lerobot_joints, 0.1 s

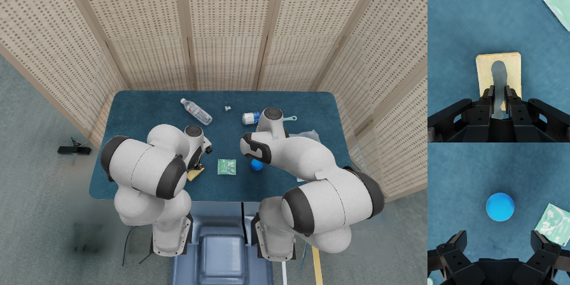R joints 2 -22 14 -166 8 144 120, 329 -170 148, -1 0 -100, -39 92 1, 85. L joints 12 -8 -34 -171 -4 158 -16, 276 161 59, -8 9 -99, -73 -68 0, 13. Camera -181 22 1218, 46 3 -89, 4 -100 -1
{"right_j1.pos": 1.9, "right_j2.pos": -21.7, "right_j3.pos": 13.6, "right_j4.pos": -165.5, "right_j5.pos": 8.4, "right_j6.pos": 143.7, "right_j7.pos": 119.5, "right_grip.pos": 100, "left_j1.pos": 11.6, "left_j2.pos": -8.2, "left_j3.pos": -33.9, "left_j4.pos": -171.0, "left_j5.pos": -4.1, "left_j6.pos": 158.0, "left_j7.pos": -16.1, "left_grip.pos": 16}

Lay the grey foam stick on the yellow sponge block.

{"right_j1.pos": 1.9, "right_j2.pos": -21.7, "right_j3.pos": 13.6, "right_j4.pos": -165.5, "right_j5.pos": 8.4, "right_j6.pos": 143.7, "right_j7.pos": 119.5, "right_grip.pos": 100, "left_j1.pos": 12.0, "left_j2.pos": -7.5, "left_j3.pos": -34.0, "left_j4.pos": -170.9, "left_j5.pos": -3.3, "left_j6.pos": 158.5, "left_j7.pos": -16.6, "left_grip.pos": 16}
